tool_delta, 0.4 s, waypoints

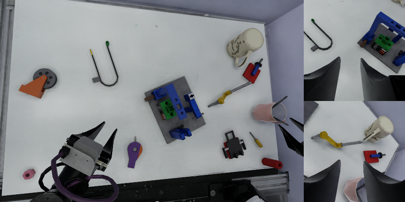R 564 463 -7, -51 30 81, 66 -46 59, 36. L -3 455 -15, 48 20 85, 87 -17 -45, 32. Camera 700, 23 97 12, 97 -23 0

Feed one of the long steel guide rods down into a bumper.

R456522473484503508501 L504498502501500498501
